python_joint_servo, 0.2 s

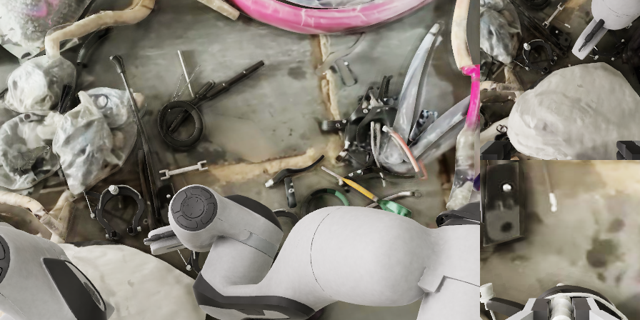R joints 35 33 6 -119 -4 151 97, 436 152 62, -2 1 -100, -15 -99 -1, 16. L joints 27 -15 -9 -140 -3 125 125, 430 367 313, 0 0 -100, -86 -50 0, 77. Camera 284 145 1176, 23 -10 -97, -40 -92 0
right.servo_j([0.607, 0.570, 0.106, -2.082, -0.069, 2.640, 1.697])
right.gripper.move(0.016)
left.servo_j([0.465, -0.255, -0.153, -2.438, -0.049, 2.188, 2.176])
left.gripper.move(0.077)

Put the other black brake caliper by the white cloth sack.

right.servo_j([0.638, 0.621, 0.076, -2.033, -0.097, 2.645, 1.736])
right.gripper.move(0.000)
left.gripper.move(0.078)
